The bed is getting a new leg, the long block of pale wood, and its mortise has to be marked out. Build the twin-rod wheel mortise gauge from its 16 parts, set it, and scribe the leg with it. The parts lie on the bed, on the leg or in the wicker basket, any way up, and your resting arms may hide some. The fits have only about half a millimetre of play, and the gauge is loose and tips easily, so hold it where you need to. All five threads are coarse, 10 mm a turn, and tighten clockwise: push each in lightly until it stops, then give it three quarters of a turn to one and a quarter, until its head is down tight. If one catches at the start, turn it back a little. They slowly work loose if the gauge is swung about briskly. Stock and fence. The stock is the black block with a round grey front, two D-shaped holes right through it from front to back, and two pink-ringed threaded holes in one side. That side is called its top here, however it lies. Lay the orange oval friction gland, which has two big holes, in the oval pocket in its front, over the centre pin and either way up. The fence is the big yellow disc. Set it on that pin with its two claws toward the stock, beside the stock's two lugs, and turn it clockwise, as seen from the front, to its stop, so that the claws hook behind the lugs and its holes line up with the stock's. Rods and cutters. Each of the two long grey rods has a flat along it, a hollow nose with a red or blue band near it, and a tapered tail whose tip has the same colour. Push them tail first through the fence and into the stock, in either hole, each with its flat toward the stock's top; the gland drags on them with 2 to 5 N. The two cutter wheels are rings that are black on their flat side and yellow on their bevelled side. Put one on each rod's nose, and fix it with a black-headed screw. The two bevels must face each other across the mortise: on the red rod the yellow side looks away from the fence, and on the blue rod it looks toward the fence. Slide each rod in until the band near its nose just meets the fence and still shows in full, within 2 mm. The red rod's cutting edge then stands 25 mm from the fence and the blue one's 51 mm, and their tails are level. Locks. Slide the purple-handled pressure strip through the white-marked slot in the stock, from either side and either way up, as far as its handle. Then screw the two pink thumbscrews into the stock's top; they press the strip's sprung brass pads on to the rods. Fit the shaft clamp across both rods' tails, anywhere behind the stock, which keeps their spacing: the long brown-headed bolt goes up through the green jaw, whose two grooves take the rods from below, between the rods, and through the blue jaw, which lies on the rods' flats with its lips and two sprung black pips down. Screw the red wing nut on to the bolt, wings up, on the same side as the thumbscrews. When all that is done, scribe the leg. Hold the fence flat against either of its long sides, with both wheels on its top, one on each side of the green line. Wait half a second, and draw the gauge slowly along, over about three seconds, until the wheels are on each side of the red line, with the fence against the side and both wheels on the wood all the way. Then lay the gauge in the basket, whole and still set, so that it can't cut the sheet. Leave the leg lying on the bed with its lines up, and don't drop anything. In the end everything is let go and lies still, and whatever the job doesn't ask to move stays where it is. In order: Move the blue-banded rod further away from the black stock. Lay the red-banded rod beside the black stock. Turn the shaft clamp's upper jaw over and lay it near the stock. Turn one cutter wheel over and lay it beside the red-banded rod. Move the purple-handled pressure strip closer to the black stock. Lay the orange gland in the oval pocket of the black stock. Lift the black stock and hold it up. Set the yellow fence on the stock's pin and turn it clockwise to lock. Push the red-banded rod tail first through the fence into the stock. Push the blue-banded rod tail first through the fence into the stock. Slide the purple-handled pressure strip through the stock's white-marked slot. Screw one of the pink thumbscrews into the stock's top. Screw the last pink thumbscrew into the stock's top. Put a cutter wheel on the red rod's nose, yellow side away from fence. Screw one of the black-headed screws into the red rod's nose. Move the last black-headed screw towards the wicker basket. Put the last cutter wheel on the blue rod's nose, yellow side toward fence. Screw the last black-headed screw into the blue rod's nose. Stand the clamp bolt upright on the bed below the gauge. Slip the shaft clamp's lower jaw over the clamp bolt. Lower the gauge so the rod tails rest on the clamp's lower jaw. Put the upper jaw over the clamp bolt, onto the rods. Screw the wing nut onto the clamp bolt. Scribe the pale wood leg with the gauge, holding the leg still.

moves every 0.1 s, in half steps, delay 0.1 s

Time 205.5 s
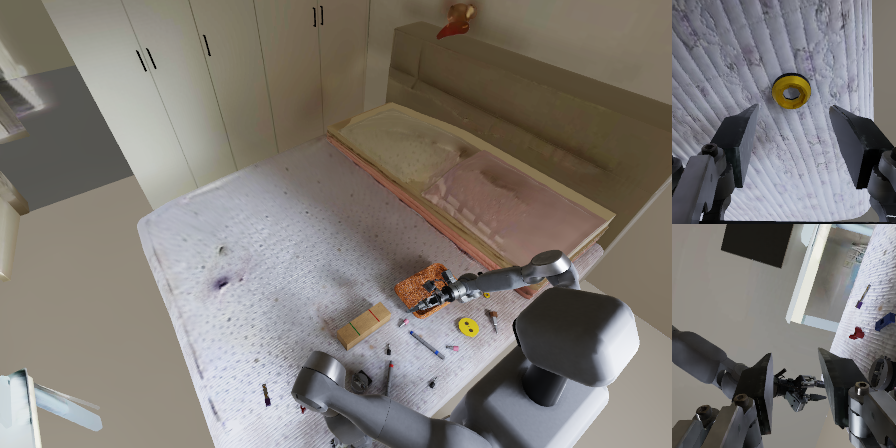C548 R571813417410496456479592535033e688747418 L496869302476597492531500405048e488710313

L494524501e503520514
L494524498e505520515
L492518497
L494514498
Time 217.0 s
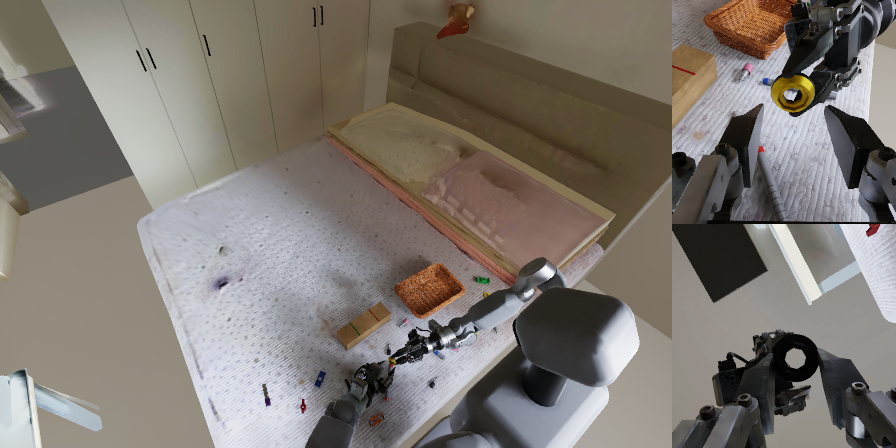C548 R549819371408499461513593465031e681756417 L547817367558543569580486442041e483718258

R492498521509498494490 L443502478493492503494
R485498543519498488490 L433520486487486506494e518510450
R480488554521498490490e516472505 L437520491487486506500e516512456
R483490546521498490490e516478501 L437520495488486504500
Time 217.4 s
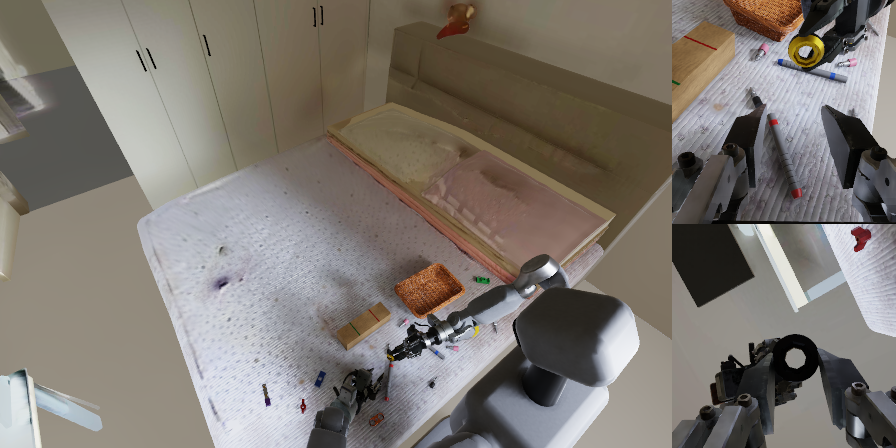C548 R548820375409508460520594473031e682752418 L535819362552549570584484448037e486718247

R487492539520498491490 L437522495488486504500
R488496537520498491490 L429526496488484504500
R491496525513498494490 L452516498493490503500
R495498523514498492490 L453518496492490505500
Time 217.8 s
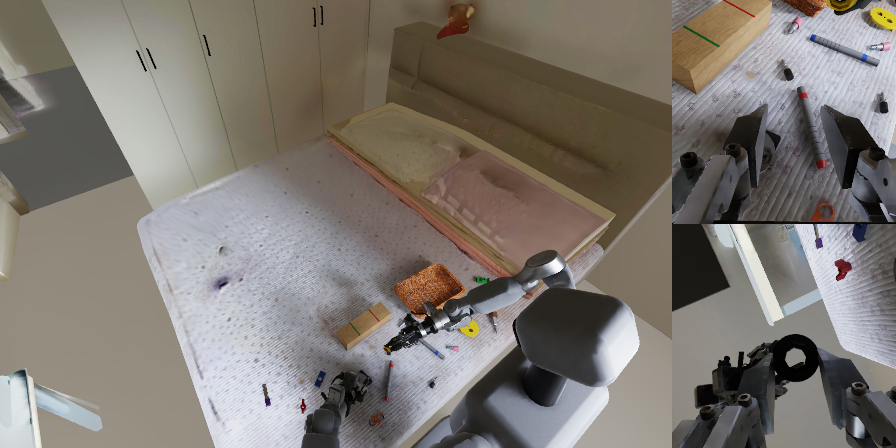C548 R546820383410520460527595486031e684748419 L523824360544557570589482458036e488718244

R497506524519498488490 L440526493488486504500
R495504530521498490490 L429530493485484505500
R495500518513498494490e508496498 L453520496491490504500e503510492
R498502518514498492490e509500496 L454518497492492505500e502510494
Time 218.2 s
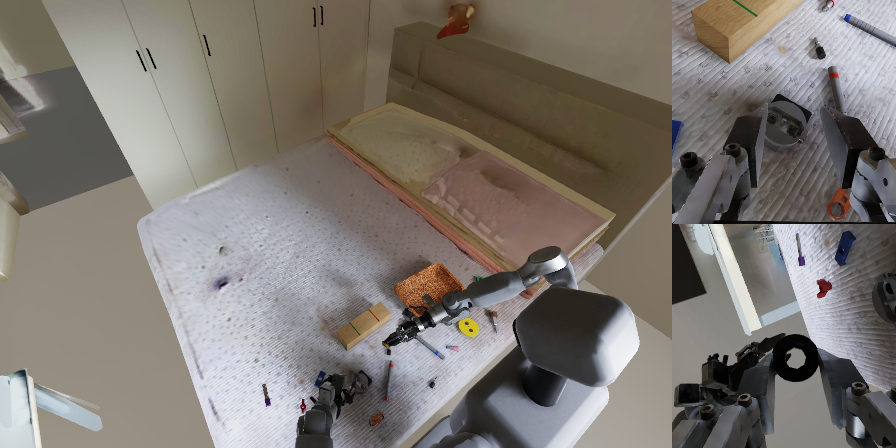C548 R545822387413531462535594498031e685744420 L512830359536564568593481468036e488718243

R500510519518498490490 L442522494488488504500
R498508522520498491490 L430526494487484506500
R497502517513498494490 L452516501492490505500
R500504514514498492490 L453516499492492505500
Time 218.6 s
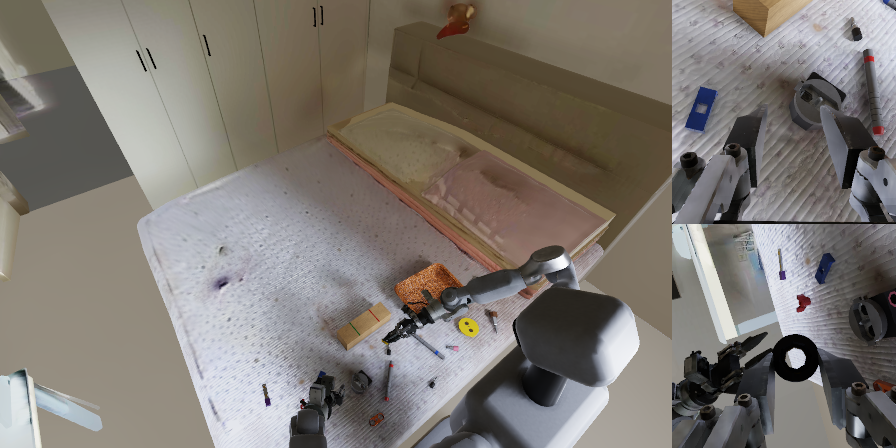C548 R545824391416541465541591509031e686743420 L501835357529570565596481478036e488719244

R504512517519498488490 L441524496488488504500
R501512517519498488490 L430528494487484506500
R500506512511498493490 L453518499492490505500e496508507
R502508508513496494490e501502498 L454518497491492504500e497510508
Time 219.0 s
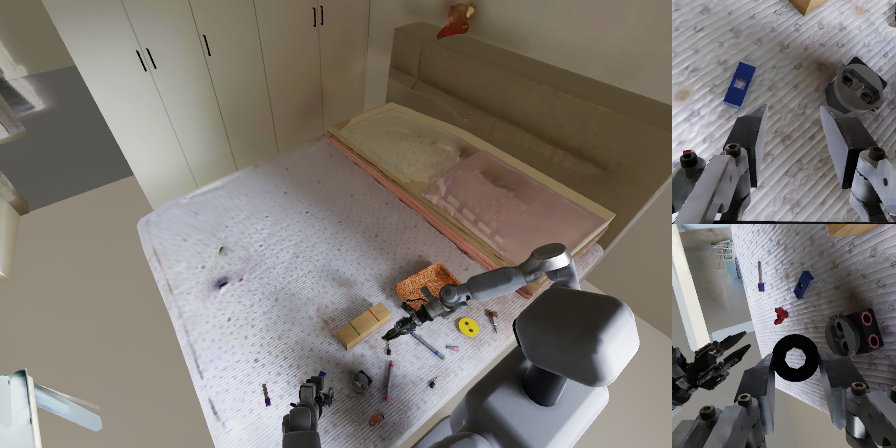C548 R546827395420551470548586519031e685741421 L490839356521576561598483488036e486719247

R506516509518496490490e500502500 L441524496488488504500
R504516509519498488490 L429526496487486506500
R501510506513498491490 L454518497491490504500
R502508501513498494490 L452518498491490504500
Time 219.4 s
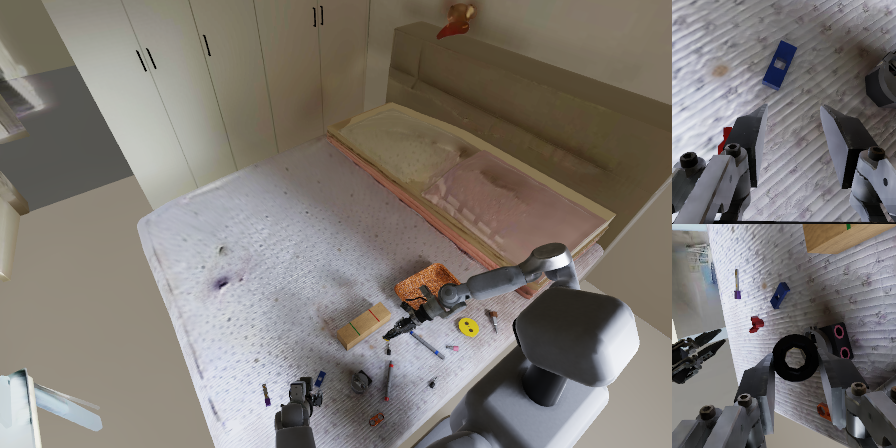C548 R547830397424561475554579530031e685741421 L479844355514581556599484497036e485720251

R508518505518498490490 L441526496488488504500
R511520502519496488490 L429526496487486506500
R503510502513496491490 L453518496492490505500e497512512
R506514499513496491490 L452518498492490505500e496516514
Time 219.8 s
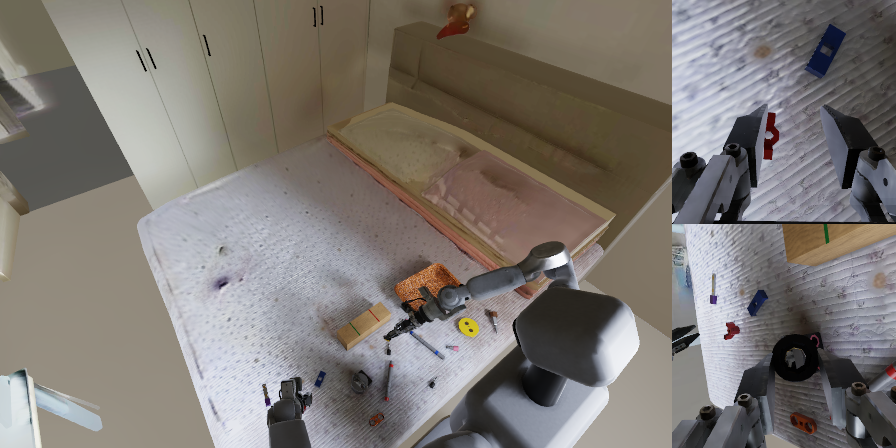C548 R549834398429568482559571539031e683740422 L469849353508586550599487507036e483720256

R509520501518496490490 L440526493488488504500
R511524498519496488490 L428528495487486506500
R507514497511498493490 L452516498491490504500
R508516495511498493490e493510500 L451518495491490504500
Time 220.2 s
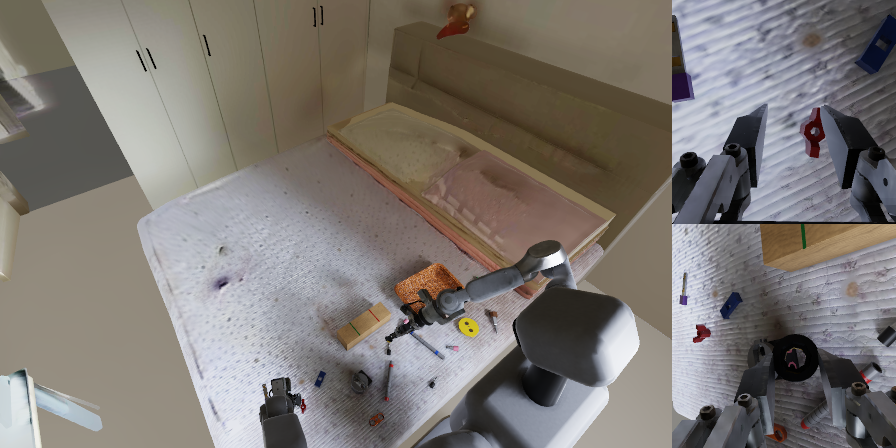C548 R552838399435575489563561548031e681740422 L458854352502590543598490516036e482723262

R514526500519496488490e488514500 L441524496488488504500
R514528490519496488490 L429528496487486506500
R507516488511498493490 L450518497491490506500e497518524
R513522487510496492490 L449518494490490505500e498520525
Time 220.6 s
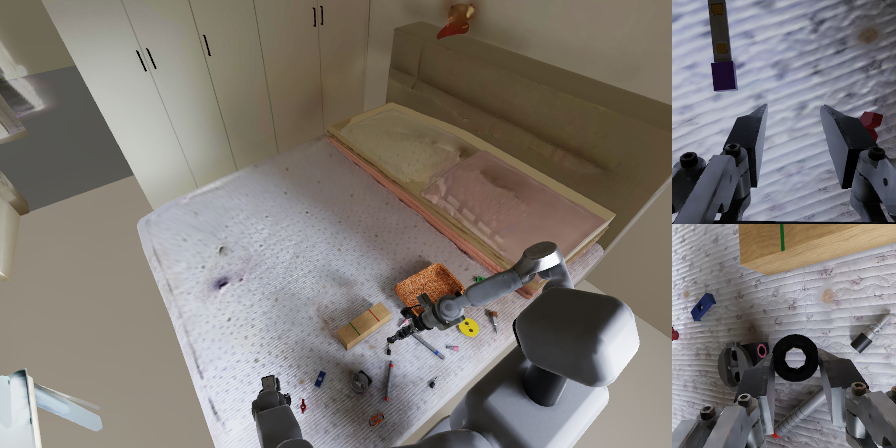C548 R554843400441580498566550556031e678742423 L447859350496593535597494525036e481725269

R519530493516496489490 L442524494488486504500
R520534487520496487490 L428526497487486506500
R512524484513496491490 L450518497491490504500
R521534478515496488490 L477506499
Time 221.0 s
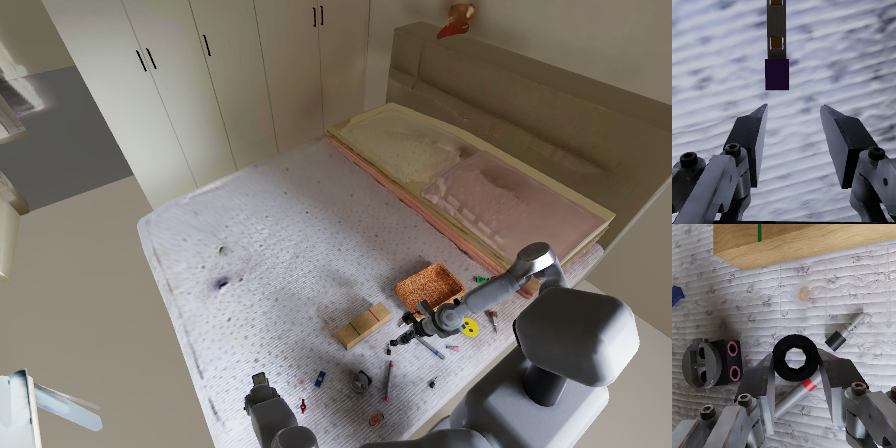C548 R558848399447584507568538562031e674744424 L436864349491596526594500534036e480729276

R536550485525496483490 L496500500
R540558464526494481490 L502500504
R542560460526494481490e452554491 L504498505
R530544464516494486490e467546489 L504498505e499488513
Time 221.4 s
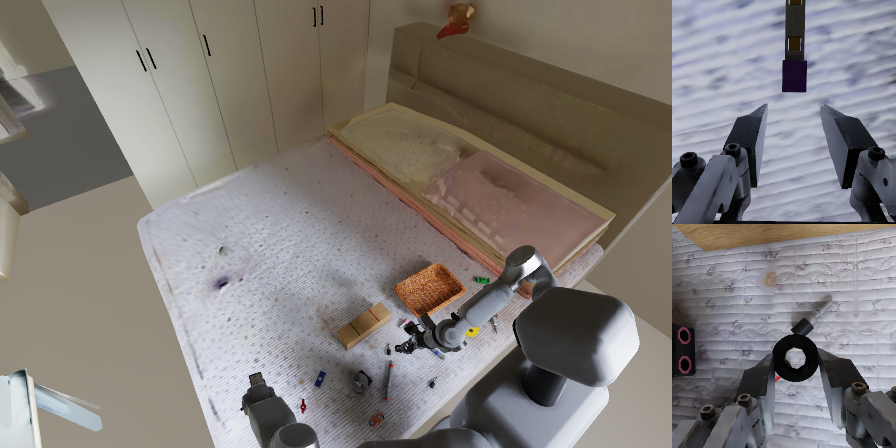C548 R564857397456587523571518568031e666749424 L434865348490596525594501535036e480729278

R530546464512498489490 L502498504e500486514
R528544475518498490490
R530548464514496490490
R519532477507498493490
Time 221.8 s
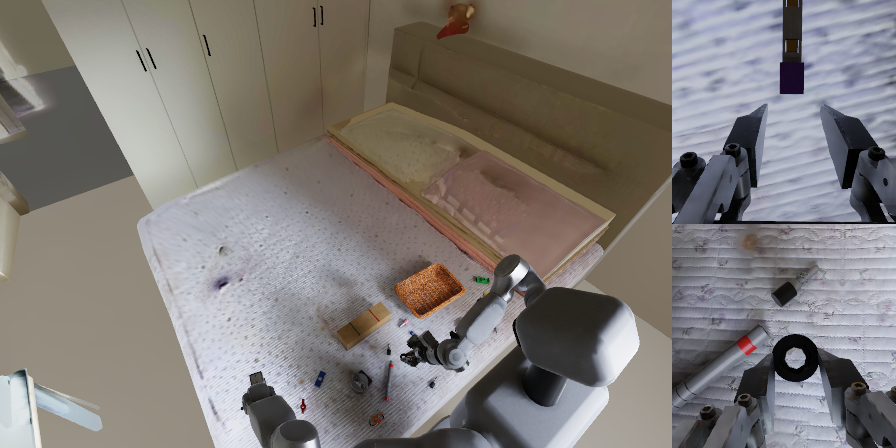C548 R570865392463587532570504571031e659757421 L434865349490596526594500535036e480728279

R509528489
R504528498
R507530497
R505524496 Le500488514
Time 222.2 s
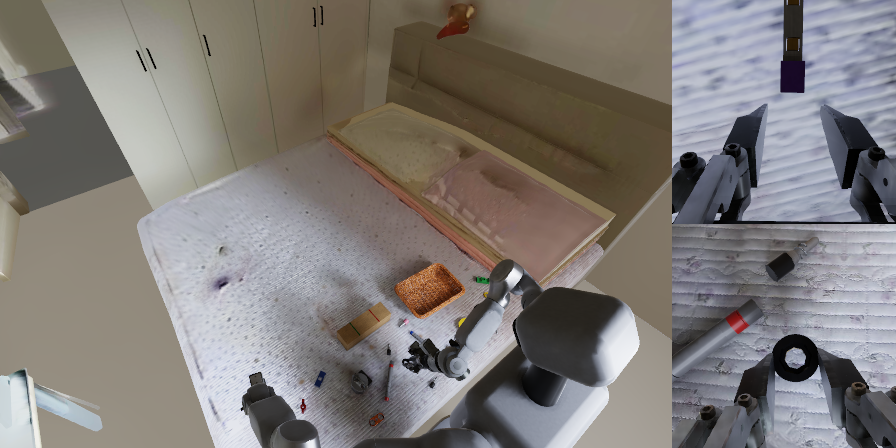C548 R572870390465587534570501571031e656761420 L434865349490596526594500535036e480728279

R502518497 Le499488516
R501516498
R501512498
R501512498
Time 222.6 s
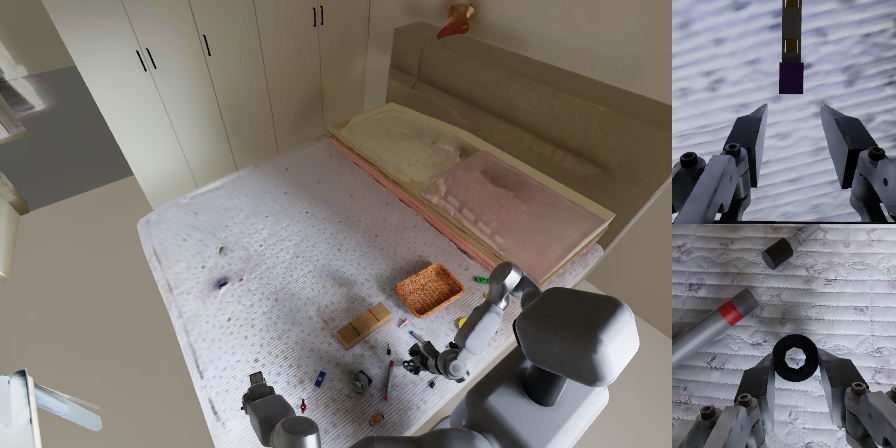C548 R573874389465587534570501571031e656763419 L434864349490596526594500535036e480727281

R498512499
R500514500
R500510500e506512494
R500506500e506510494
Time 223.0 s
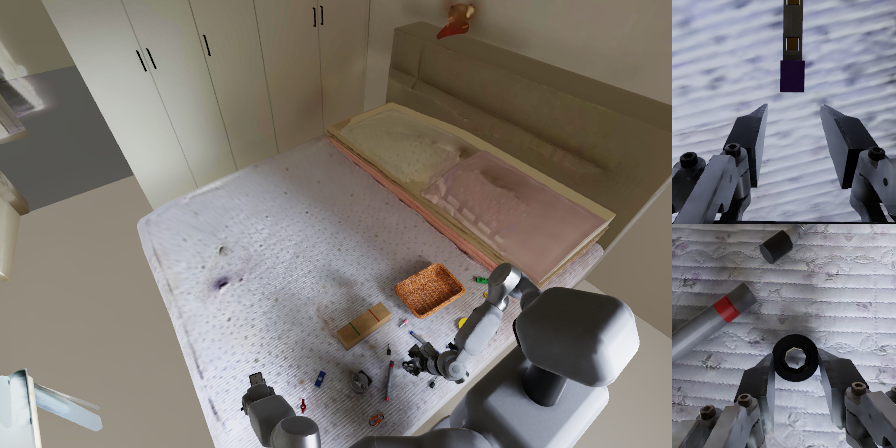C548 R573876389465587534570501571031e655764418 L434865349490596526594500535036e480727281

Le500492512
Le501492510
hold
hold
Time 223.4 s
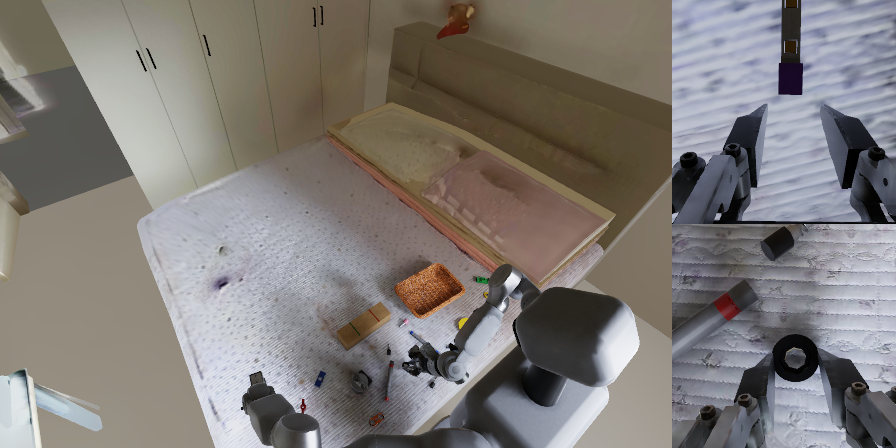C548 R573877389465587534570501571031e656765418 L434864349490596526594500535036e480726283

hold
hold
R500500500500500500514
R500500500500500500512
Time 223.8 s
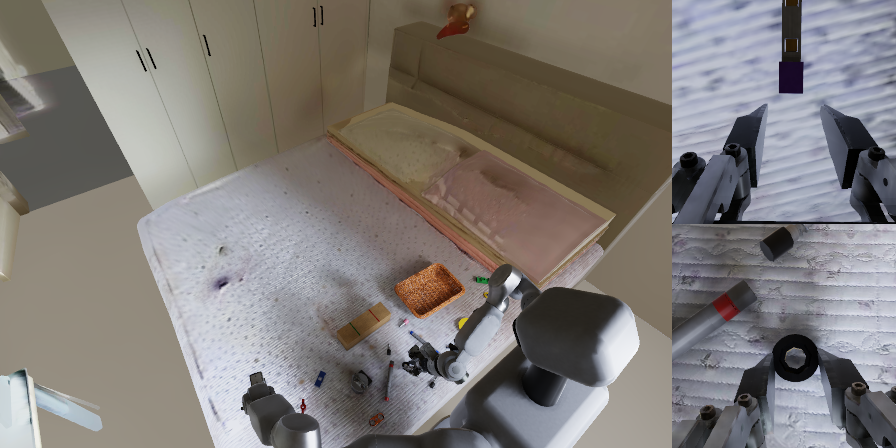C548 R573877389465587534570501571032e656765418 L434865349490596526594500535036e480726283

R500500500500500500509
hold
hold
hold
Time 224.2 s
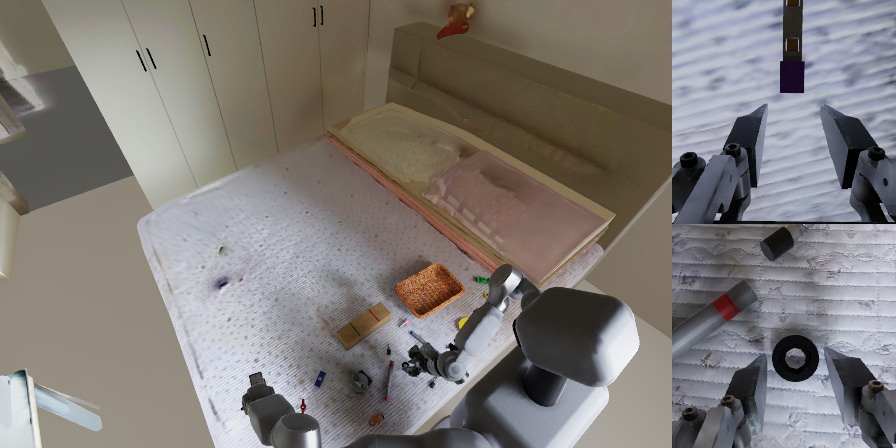C548 R573877389465587534570501571041e656765418 L434865349490596526594500535036e480726283

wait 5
L498518506
L496534510
L498528503
L494522501
L493522507
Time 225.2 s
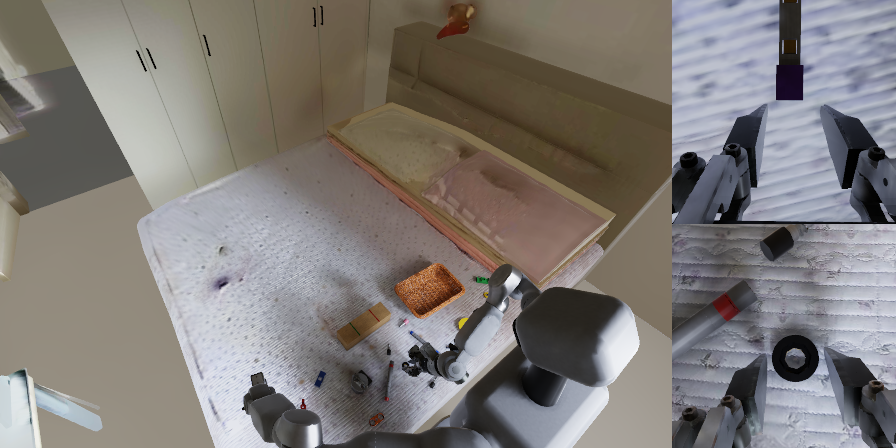C548 R573877389465587534570501571041e656765418 L434869350490596525594500535036e481729286

L497522508
L495516504
L496514502
L498512503
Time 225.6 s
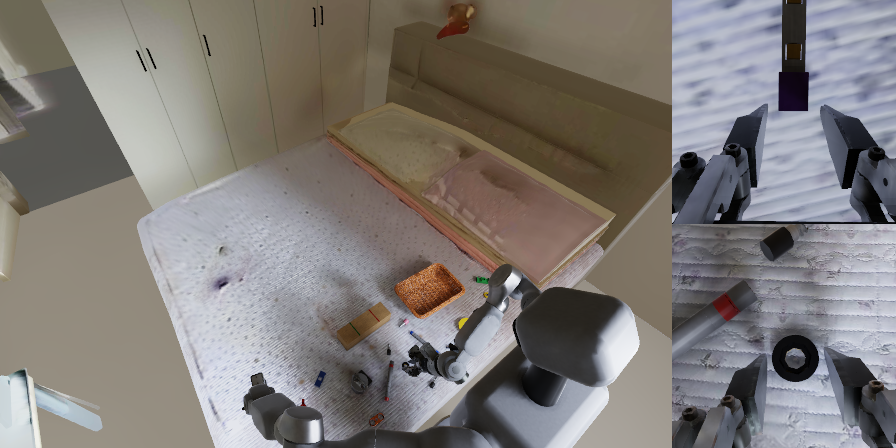C548 R573877389465587534570501571041e656765418 L433873351490596525594500535036e481733289

L500512504
L498512503
L498512503
L498510503
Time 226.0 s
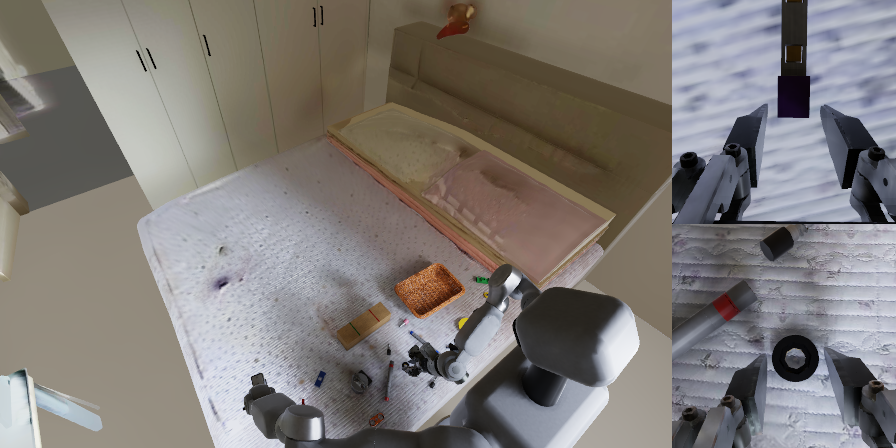C548 R573877389465587534570501571041e656765418 L433876352490596525594500535036e482735291

L498504503502500501464
L499502502503500499464
L501502498500500500476
L500502496500500500481
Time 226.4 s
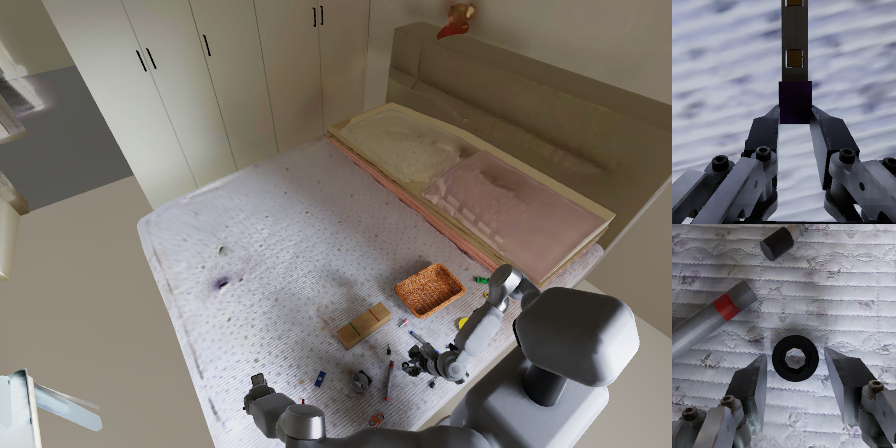C548 R573877389465587534570501571041e656765418 L433876353490596527594500534020e482736291

L499502497500500500481
L500502496500500500481
L500502496
L500502496
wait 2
R507482493 L499482497
R514464485 L499464497
R518452483 L502448508
R523452486 L510444514
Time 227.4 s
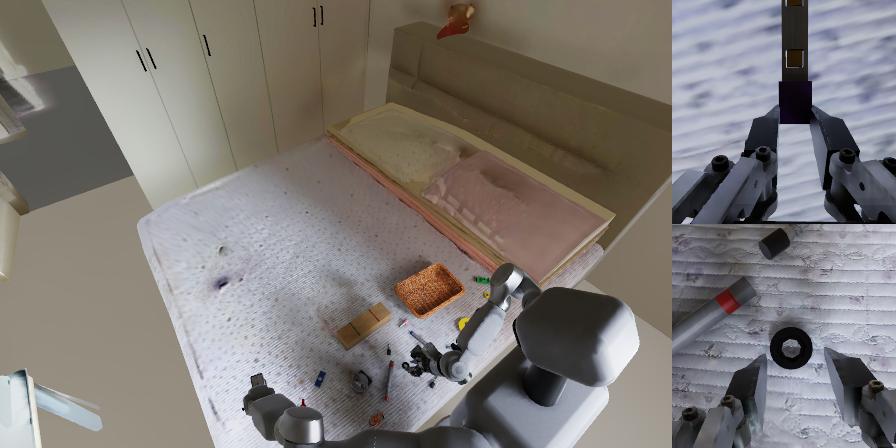C548 R575873388465587534570500571041e658763418 L433872351490596526594500535020e481732288

R535470505500498500500 L534452524506500502490
R542484520502496501500 L551460535511498505490
R541492526e558478501 L560472536512500503490
R542496524e559482497 L562474544512500503490
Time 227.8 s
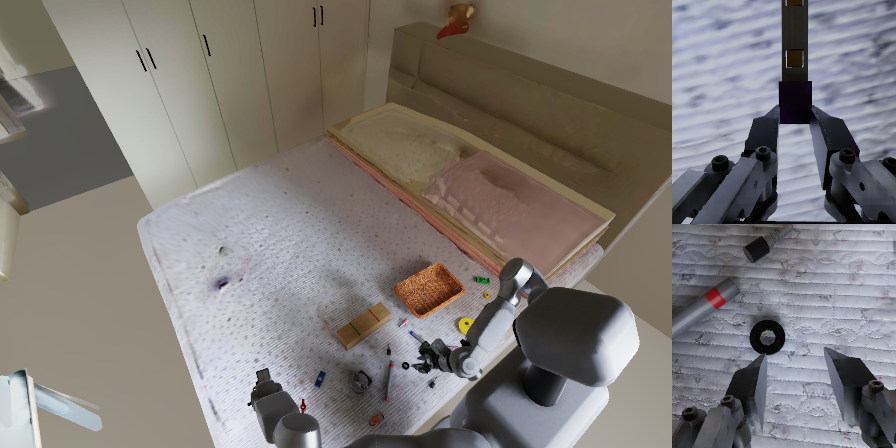C548 R582867390464587535569500572041e666758420 L439864355487595530593502536020e480726282

R544500528497502501500 L559476545511496505490
R549500531 L567476552512498503490e500506469
R532498520 L544484535509500501490e501508477
R510498506 L542486534509496501490
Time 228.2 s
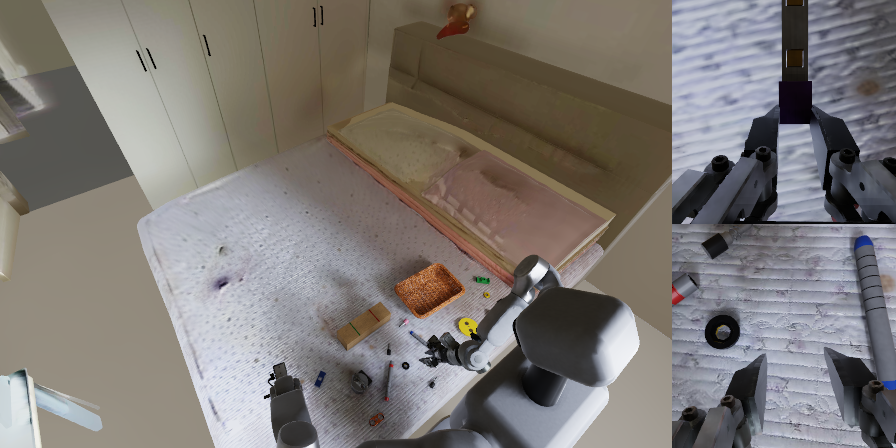C548 R591867395464587534569500572041e676754419 L450860362483592536593503537020e480725277

R497498498 L546484539510494504490
R497498498 L566482549512496500490
R497498498 L544488532507498500490
R497498498 L545490531507496500490e500516496
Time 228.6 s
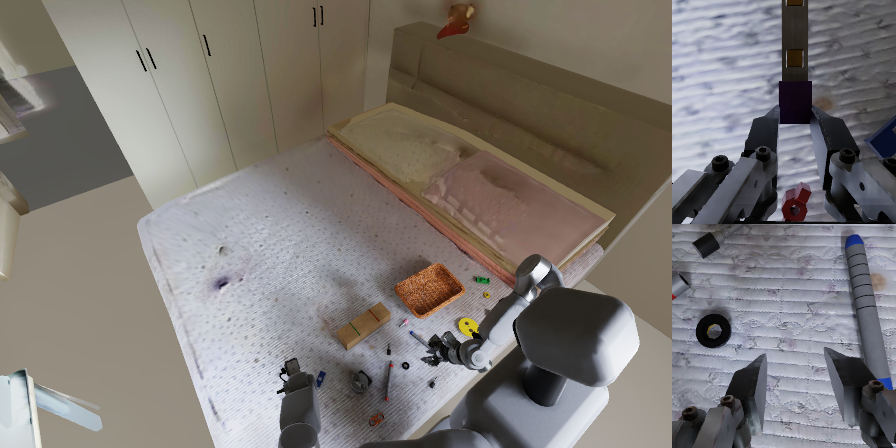C548 R592867396465587534570500572041e678753419 L459858369480589541591502541020e480726276

L551488539510492504490e501522498
L570488547512492500490
L548492533506496499490
L546492532506494499490
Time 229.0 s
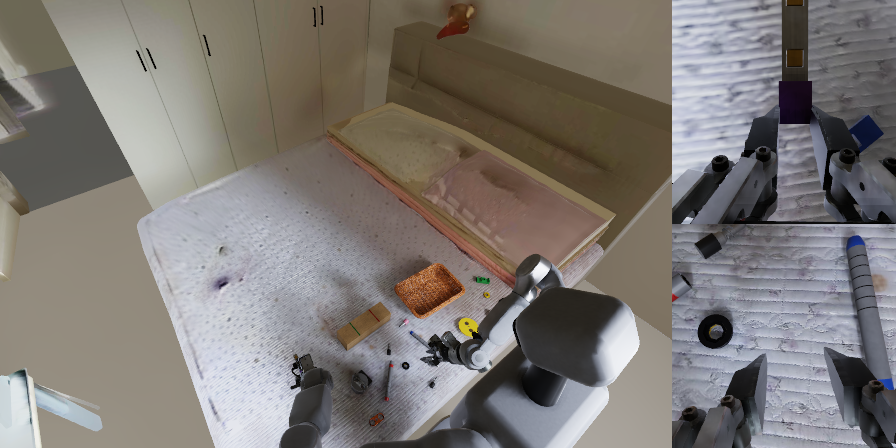C548 R591867396464587534569500572041e677753419 L467856374475586544589502546020e480729276

L552490538507490500490
L575492543508490498490
L546492529506494499490e502524508
L548496525504494498490e503528507
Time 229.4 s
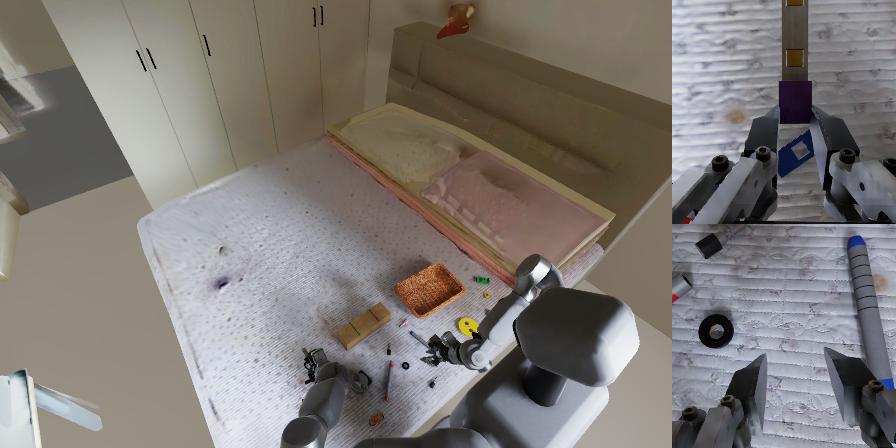C548 R591867395464587534569500572041e677753420 L478855381472585546585499552020e481732281

L553494529506486499490
L578496538507488497490
L551496525505494496490
L547498520502492497490
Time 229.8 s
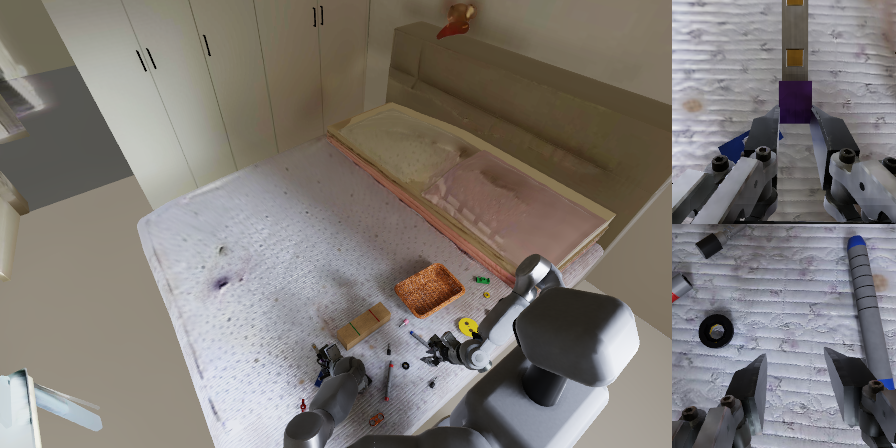C548 R591867395464587534569500572041e677753420 L489855386469583546581497559020e482737285

L554498523502484497490
L581500532503486492490e514544542
L548500521502492497490e509534520
L547502516500488496490
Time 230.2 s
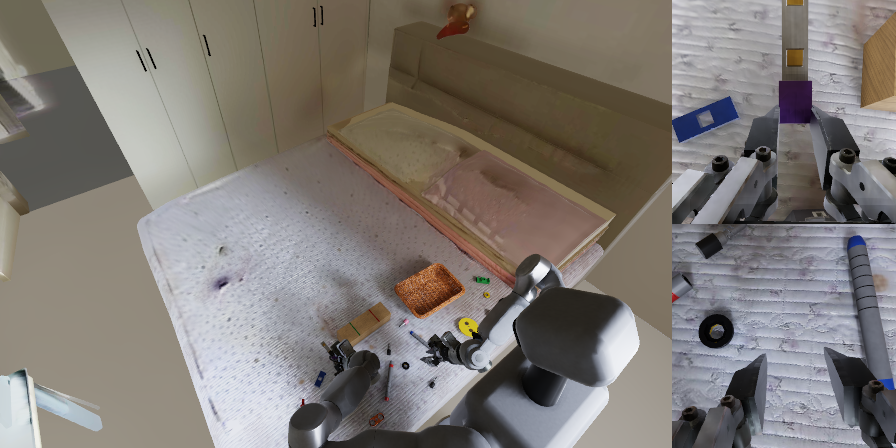C548 R591867395464587534569500572041e677753420 L499855389467584544575495566020e484743292

L560506514497482493490
L579506524499484490490
L544502516500492496490
L542506508496490495490e515530521
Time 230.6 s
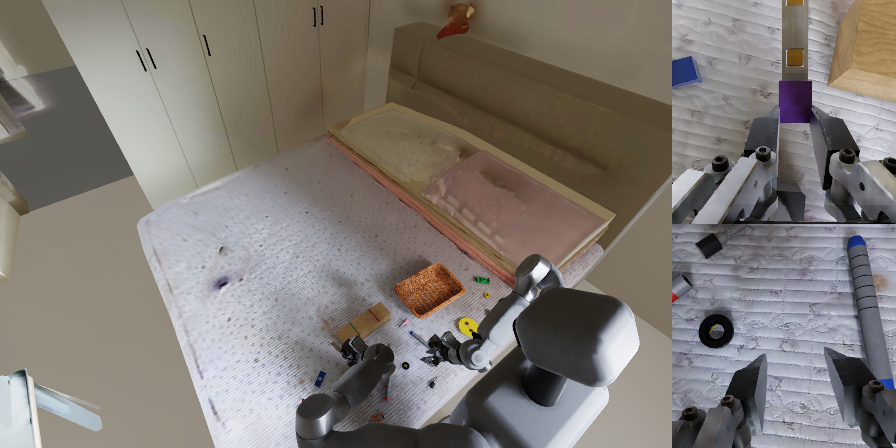C548 R591867395464587534569500572041e677753420 L511857392467586539567493574020e487749300

L556510505494482491490e523540531
L580512513494482487490
L542506508497490493490
L539508506494490494490
